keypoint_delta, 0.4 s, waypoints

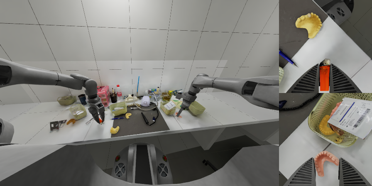R 386 531 580, -14 98 11, 64 0 77, 59. L -323 518 471, 0 100 0, -62 0 -78, 24. Base. Camera 591, 0 47 88, 100 -1 0

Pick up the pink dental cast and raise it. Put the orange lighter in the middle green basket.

R503486467527500530476500468 L540433552527501528482498498 B500500500
